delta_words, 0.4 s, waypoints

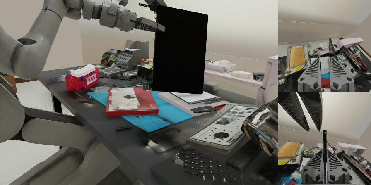R 84 64 901, 93 27 25, 33 -30 -90, 12. L 94 -13 985, 72 69 -3, 24 -29 -93, 41. Camera 356, 0 34 94, 100 0 0

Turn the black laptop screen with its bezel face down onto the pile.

R right 0 tipaway 0 close 12 L right 23 up 37 near 32 tipnear 3 ccw 2 tipleft 8 open 2
